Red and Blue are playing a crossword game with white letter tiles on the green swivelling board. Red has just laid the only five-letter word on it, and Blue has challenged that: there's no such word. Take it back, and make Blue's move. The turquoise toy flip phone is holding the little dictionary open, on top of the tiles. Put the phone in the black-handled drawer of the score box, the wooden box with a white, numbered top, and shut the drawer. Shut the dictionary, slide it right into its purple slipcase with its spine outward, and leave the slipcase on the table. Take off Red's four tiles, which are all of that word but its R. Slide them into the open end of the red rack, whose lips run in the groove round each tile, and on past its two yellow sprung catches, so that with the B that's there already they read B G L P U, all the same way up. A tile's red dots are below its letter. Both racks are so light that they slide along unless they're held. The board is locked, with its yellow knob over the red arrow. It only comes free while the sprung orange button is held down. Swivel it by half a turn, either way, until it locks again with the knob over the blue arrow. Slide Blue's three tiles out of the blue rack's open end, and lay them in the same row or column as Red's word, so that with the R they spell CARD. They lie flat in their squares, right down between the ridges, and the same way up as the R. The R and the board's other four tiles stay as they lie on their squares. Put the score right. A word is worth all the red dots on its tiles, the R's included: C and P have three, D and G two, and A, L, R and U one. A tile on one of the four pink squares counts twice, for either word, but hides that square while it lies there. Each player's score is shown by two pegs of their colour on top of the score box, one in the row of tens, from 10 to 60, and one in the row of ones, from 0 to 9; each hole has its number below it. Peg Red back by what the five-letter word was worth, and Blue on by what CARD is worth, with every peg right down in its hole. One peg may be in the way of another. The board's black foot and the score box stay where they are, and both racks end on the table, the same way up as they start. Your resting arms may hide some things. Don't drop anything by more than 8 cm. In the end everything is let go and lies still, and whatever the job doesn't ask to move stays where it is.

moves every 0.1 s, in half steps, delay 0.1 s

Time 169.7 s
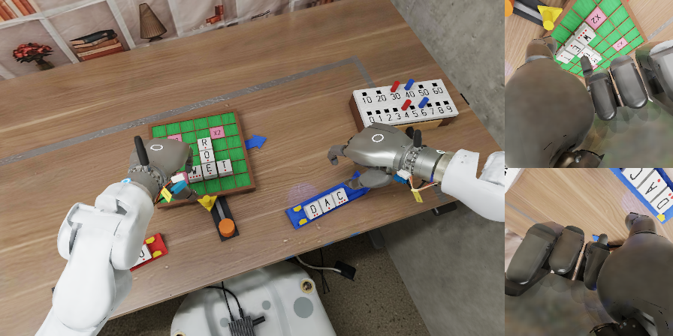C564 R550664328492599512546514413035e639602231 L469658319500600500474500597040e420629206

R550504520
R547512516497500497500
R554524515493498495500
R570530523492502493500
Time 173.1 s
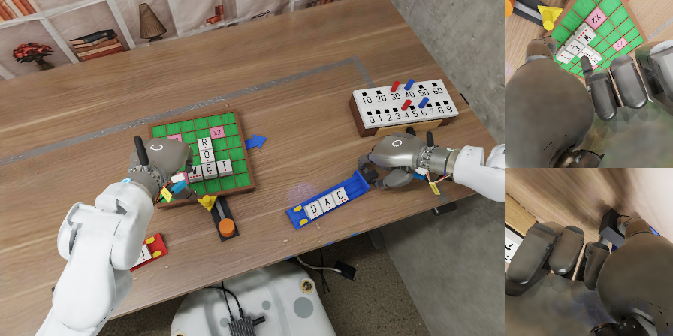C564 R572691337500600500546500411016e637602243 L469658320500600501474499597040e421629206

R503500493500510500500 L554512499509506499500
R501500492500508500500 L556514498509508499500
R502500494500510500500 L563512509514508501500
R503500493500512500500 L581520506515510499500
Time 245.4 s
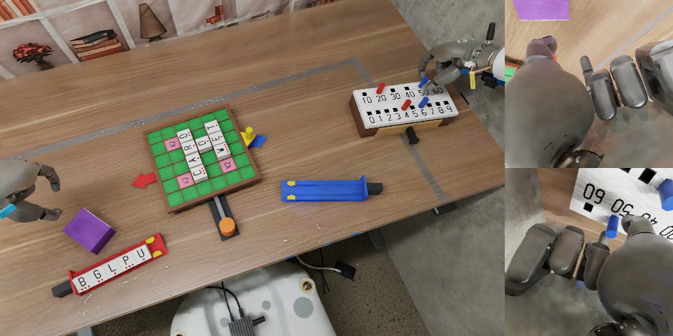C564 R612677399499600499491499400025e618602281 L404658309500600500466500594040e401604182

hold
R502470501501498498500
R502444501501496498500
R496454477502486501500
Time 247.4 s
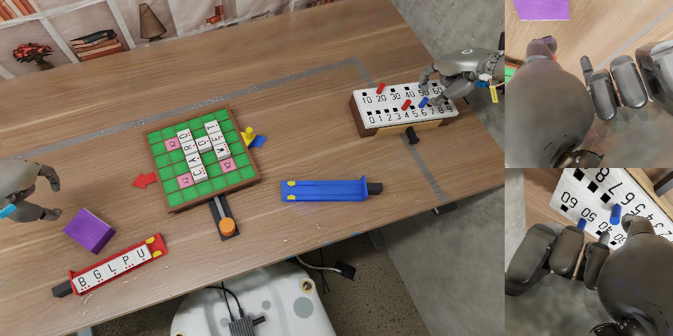C564 R609671384500600500516500401025e625599272 L404658309500600500466500594040e401604182

hold
hold
hold
R501514496
R502526494
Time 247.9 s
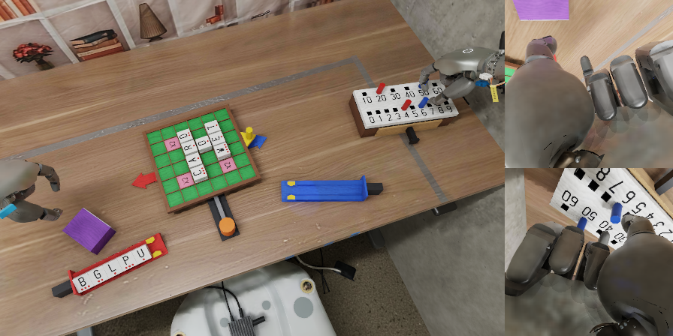C564 R609671384500600500516500401025e625599273 L404658309500600500466500594040e401604182

R501534496
R500532500
R497516503499498502483
R497504503500498500483
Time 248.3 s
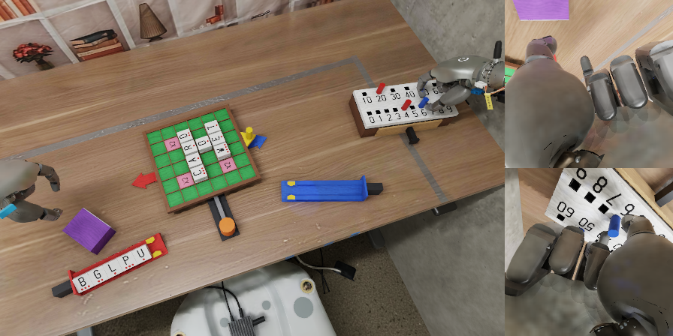C564 R609677383500600500517500401022e624601273 L404658309500600500466500594040e401604182

R499498504500500500493
hold
R499498502
hold
R500490504
R500484506
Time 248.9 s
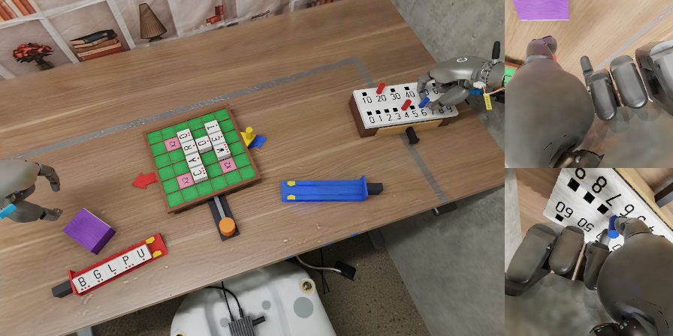C564 R609677383500600499517499401012e623601274 L404658309500600500466500594040e401604182

R500476506
R500472506
R502452507
R502440505
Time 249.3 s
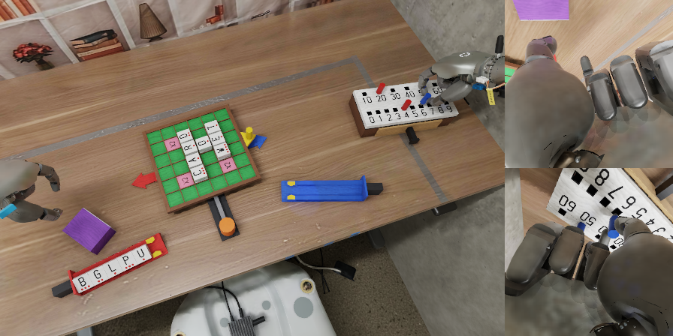C564 R609673384499600499517499401011e624600274 L404658309500600500466500594040e401604182

R486446499e514498480
R466460493e515508472
R442480484
R433492478
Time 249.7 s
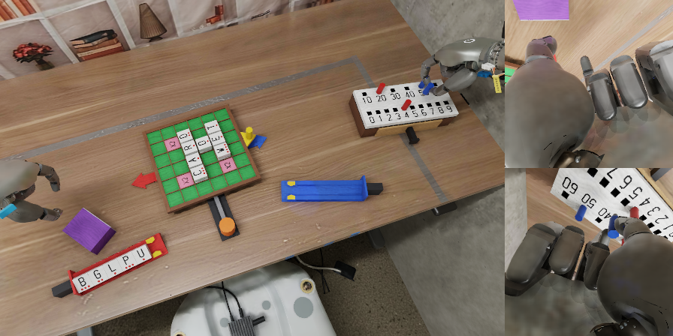C564 R605664384500600499516500401011e626599271 L404658309500600500466500594040e401604182

R454502480
R460508482
R462510487e498524484
R463510485e497526486
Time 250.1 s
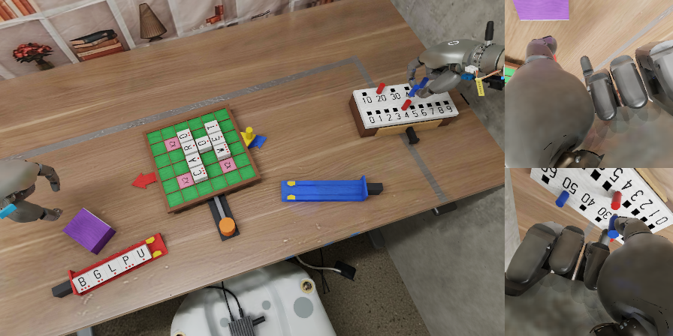C564 R596664381500600500516500401011e628601266 L404658309500600500466500594040e401604182

R479516492
R494520498
R499526497
R500518496
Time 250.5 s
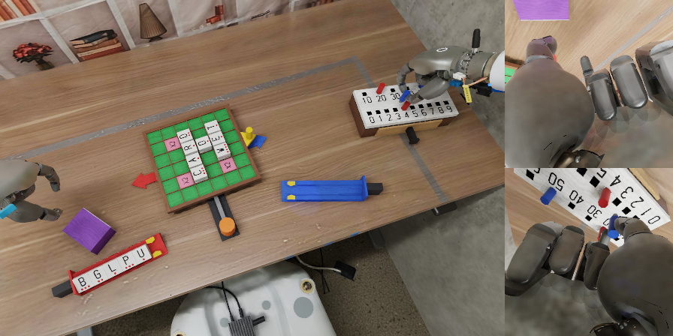C564 R592667380500600500517500401011e627605265 L404658309500600500466500594040e401604182

R501514498
R500514500
R500518500
R499518502
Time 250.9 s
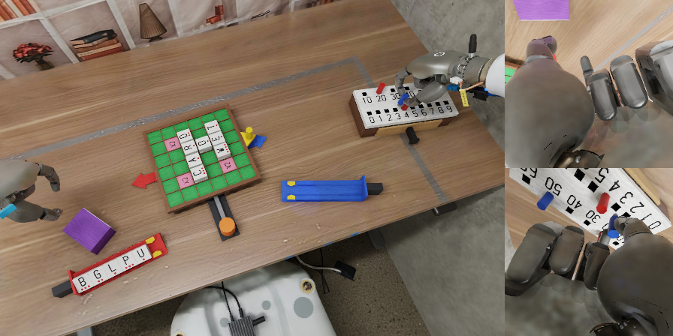C564 R592670380500600500517500401011e627606265 L404658309500600500466500594040e401604182

R499518502
R498514499
R498506499
hold
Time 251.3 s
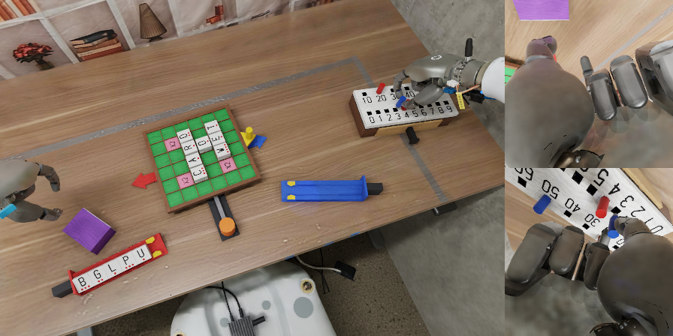C564 R592672380500600500517500401011e626606265 L404658309500600500466500594040e401604182

hold
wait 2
R500504496
R501508492
R500510494
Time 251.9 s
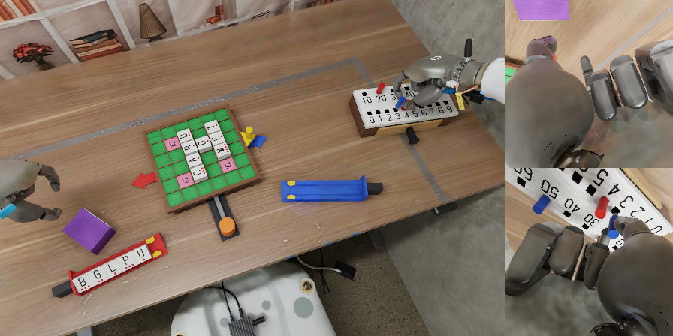C564 R592673380500600499517499401011e626607265 L404658309500600500466500594040e401604182

R501508498
R500508500
R502510501
R501512503
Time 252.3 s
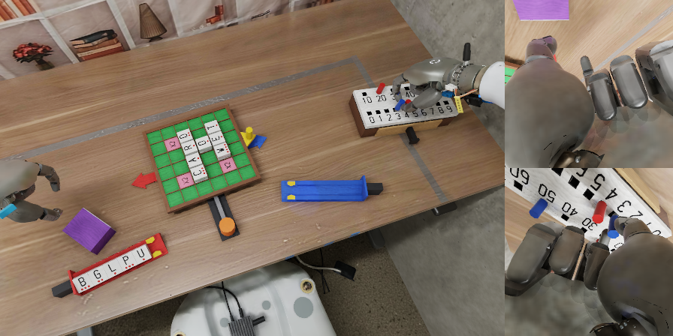C564 R592674380500600500517500401011e626607265 L404658309500600500466500594040e401604182

R500514504
R502516501
R501510498
R501506498
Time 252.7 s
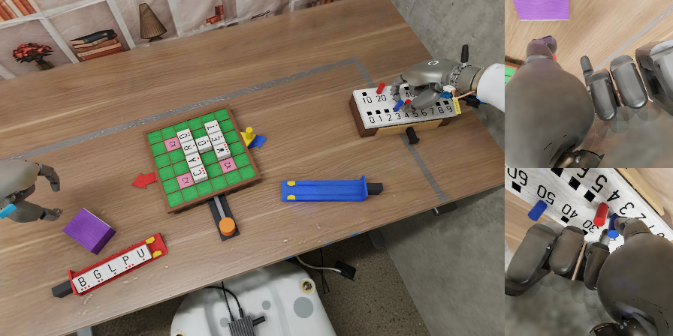C564 R592676380500600500517500401011e625608266 L404658309500600500466500594040e401604182

R501504498
R501504498
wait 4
R501502498500500500519
R501502498500500500519
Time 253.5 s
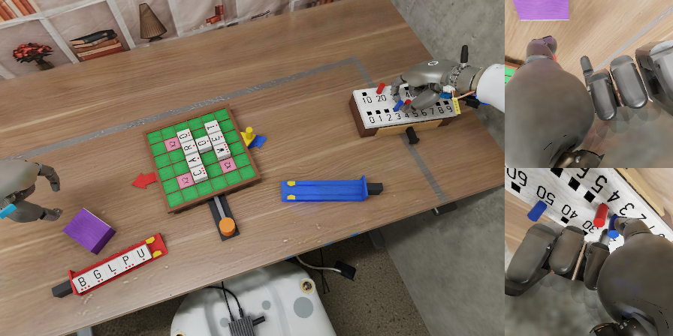C564 R592677380500600500517500401014e625608266 L404658309500600500466500594040e401604182

R500500500500500500510
hold
R499496502
hold
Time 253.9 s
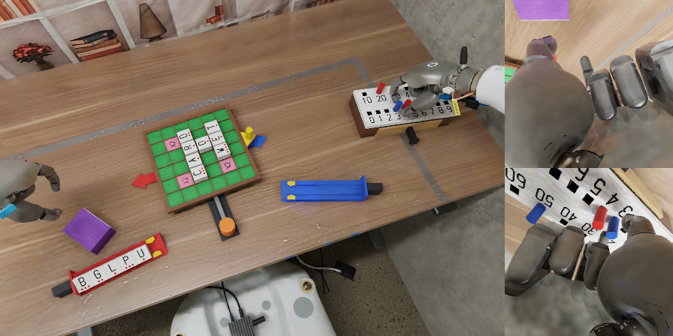C564 R592677380500600499517499401026e625608266 L404658309500600500466500594040e401604182

hold
R500478506
R501458509
R510462513
R518478509
R520494504
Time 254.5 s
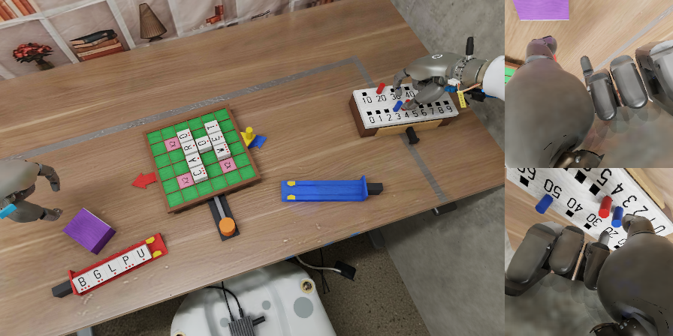C564 R593672381500600499517499401026e626606266 L404658309500600500466500594040e401604182

R518494503
R516494504
R516494504
R513494505
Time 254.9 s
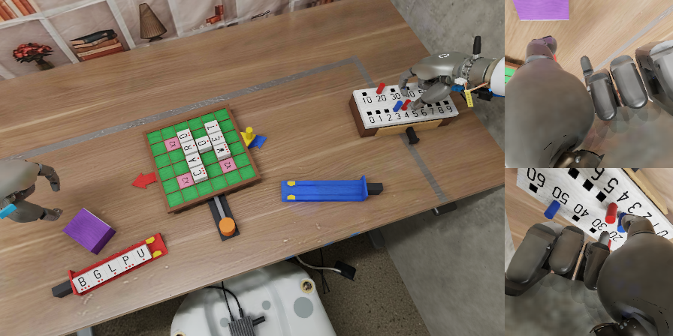C564 R596671381500600499517499401026e626605267 L404658309500600500466500594040e401604182

R507496503
R503496503
hold
hold
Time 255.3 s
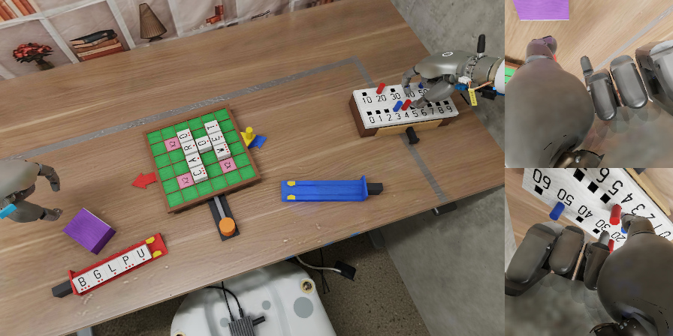C564 R598671382500600500517500401026e626605267 L404658309500600500466500594040e401604182

hold
hold
R499512497
R500526496
R499534497
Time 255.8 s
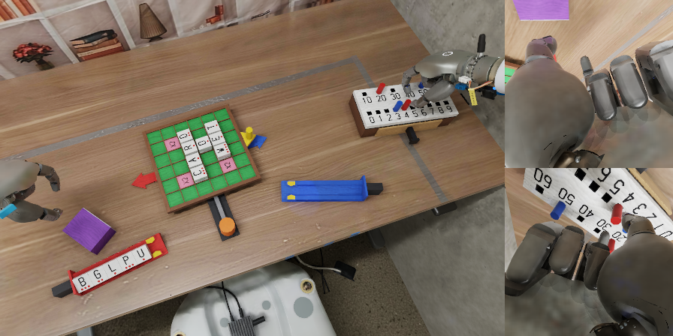C564 R598671382500600500517500401026e626605268 L404658309500600500466500594040e401604182

R500536500
R499518502501500503482
R497506501502500501482
R500502500500500500493
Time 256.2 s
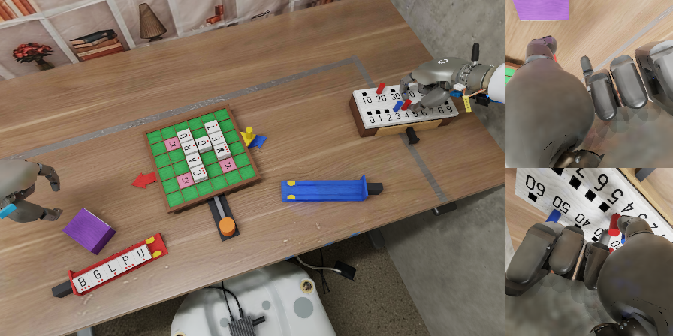C564 R598676382500600500517500401014e624606268 L404658309500600500466500594040e401604182

hold
hold
hold
R499496502
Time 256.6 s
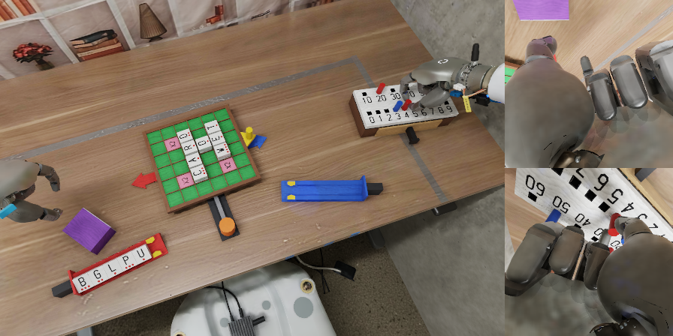C564 R598676382500600500517500401012e624606268 L404658309500600500466500594040e401604182

R501490503
R501484503
R501480503
R507476505
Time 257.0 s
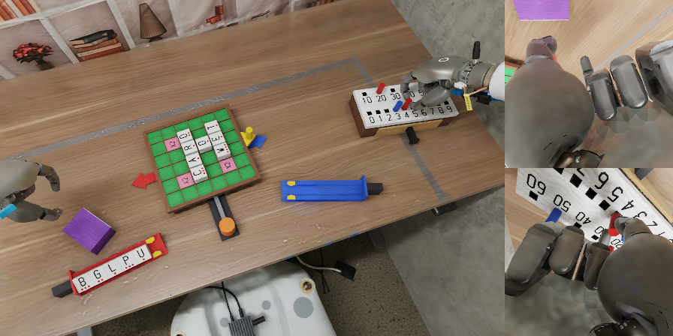C564 R598675382499600500517500401012e625606268 L404658309500600500466500594040e401604182

R513472505
R528478506
R535488505
R533496502
